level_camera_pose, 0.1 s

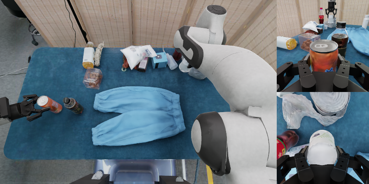R 281 709 473, 0 100 -1, 16 -1 -99, 58. L -472 730 231, 88 24 40, 41 0 -91, 53. Camera 847, 0 93 37, 100 0 0
R570677368500600499516499401058 L382683308588524540541500409053

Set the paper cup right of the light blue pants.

R571677369500600500516500401058 L383683308588524540541500409013
